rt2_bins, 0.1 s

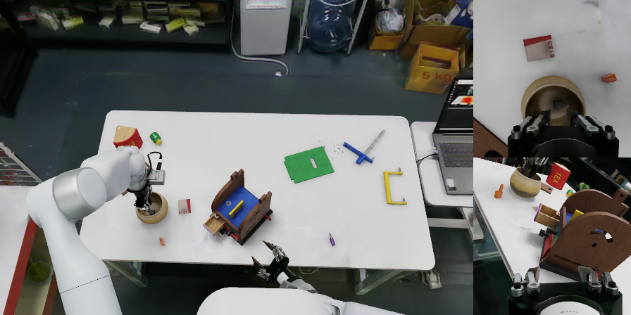R 371 -50 85, 69 52 -51, 73 -53 44, 61. L 513 322 64, -7 1 -100, -100 3 7, 26. Camera 48 -13 1338, 46 3 -89, 3 -100 -2

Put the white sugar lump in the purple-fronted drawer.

0 128 128 128 128 128 128 79 126 128 122 129 129 127 185
